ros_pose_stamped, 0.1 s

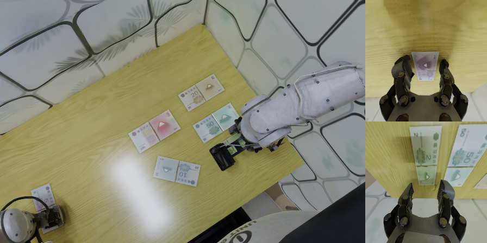R 258 -205 42, 0 0 -100, 100 0 0, 63. L 364 409 10, 0 0 -100, 16 99 0, 67. Camera 224 33 912, 20 -12 -97, -53 -85 0
right_pose: {position: {x: 0.2583, y: -0.2053, z: 0.0419}, orientation: {x: 0.708, y: 0.706, z: 0.001, w: 0.001}}
right_gripper: {position: 0.0635}
left_pose: {position: {x: 0.3638, y: 0.4094, z: 0.0104}, orientation: {x: -0.081, y: -0.997, z: 0.000, w: 0.002}}
left_gripper: {position: 0.0671}

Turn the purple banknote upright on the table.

right_pose: {position: {x: 0.2581, y: -0.2054, z: 0.0422}, orientation: {x: 0.709, y: 0.705, z: 0.001, w: 0.001}}
right_gripper: {position: 0.0637}
left_gripper: {position: 0.0670}
